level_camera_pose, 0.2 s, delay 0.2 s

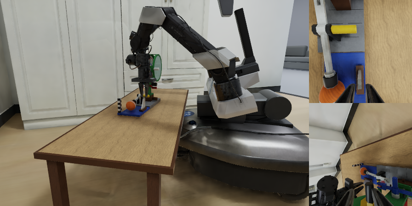R -99 46 1183, -24 65 -72, 23 76 61, 27. L -51 206 964, 1 100 -1, 95 -1 -32, 17. Camera 600, 0 25 97, 100 0 0
R475512546476565428523576561027 L487551491501600499595499468017

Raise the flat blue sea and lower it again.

R475511546476565428523576561028 L487548492500600501595501469018
